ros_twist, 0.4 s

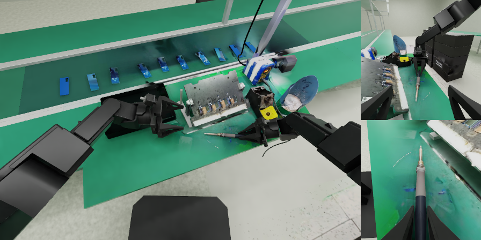R 498 -240 14, 4 84 -54, 100 -5 0, 19. L 489 22 170, 0 -100 0, -100 0 0, 79. Base. Camera 218 29 630, 49 -2 -87, 1 -100 3

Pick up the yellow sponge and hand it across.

right_twist: {linear: {x: -0.002, y: -0.003, z: -0.002}, angular: {x: 0.00, y: 0.01, z: 0.00}}
right_gripper: {position: 0.068}
left_twist: {linear: {x: 0.000, y: 0.000, z: 0.000}, angular: {x: 0.00, y: 0.00, z: 0.00}}
left_gripper: {position: 0.080}
cmd_vel: {linear: {x: 0.000, y: 0.000}, angular: {z: 0.000}}
